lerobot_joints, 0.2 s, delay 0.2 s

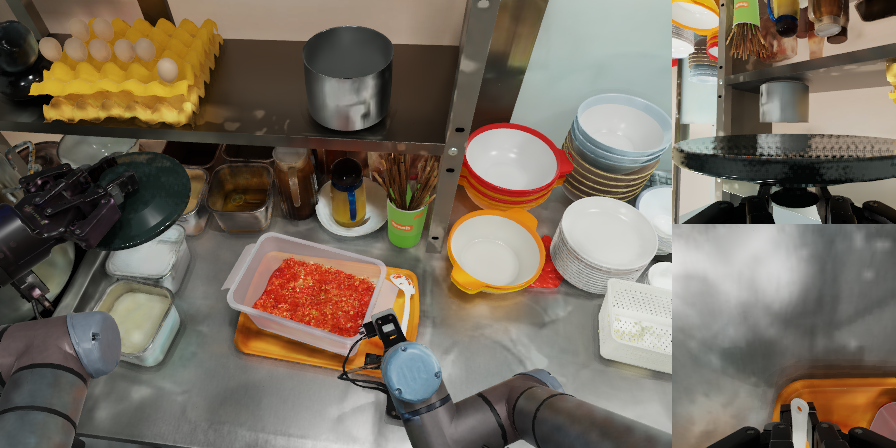R joints 114 -90 147 -168 -99 32, 330 -60 48, 38 -1 -92, 15 99 5, 14. L joints 102 -116 130 -188 -139 5, 381 313 537, 79 -61 -6, 61 79 0, 38. Camera -16 7 957, 60 6 -80, 4 -100 -5
{"right_j1.pos": 113.8, "right_j2.pos": -89.6, "right_j3.pos": 146.9, "right_j4.pos": -167.6, "right_j5.pos": -98.8, "right_j6.pos": 31.8, "right_grip.pos": 16, "left_j1.pos": 101.6, "left_j2.pos": -116.3, "left_j3.pos": 130.0, "left_j4.pos": -188.0, "left_j5.pos": -139.2, "left_j6.pos": 5.1, "left_grip.pos": 44}

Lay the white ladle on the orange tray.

{"right_j1.pos": 114.5, "right_j2.pos": -87.8, "right_j3.pos": 146.5, "right_j4.pos": -169.1, "right_j5.pos": -98.8, "right_j6.pos": 31.9, "right_grip.pos": 0, "left_j1.pos": 101.6, "left_j2.pos": -116.3, "left_j3.pos": 130.0, "left_j4.pos": -188.0, "left_j5.pos": -139.2, "left_j6.pos": 5.1, "left_grip.pos": 0}
